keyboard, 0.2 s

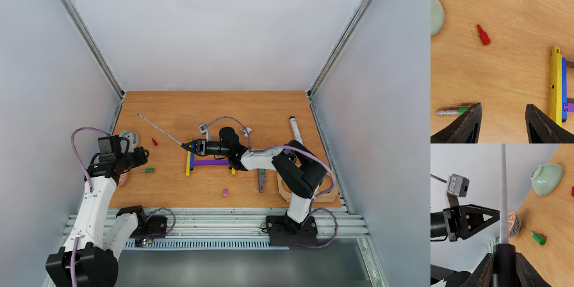R -116 673 383, -98 12 14, 17 85 51, 18. L -299 702 362, 16 75 64, 94 -30 12, 39. Camera 858, 0 86 51, 100 0 0

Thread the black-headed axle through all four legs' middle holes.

R> d19 r19 s2 k6 e3 j4 x18 L> d10 r11 w9 i4 q3 l7 x1
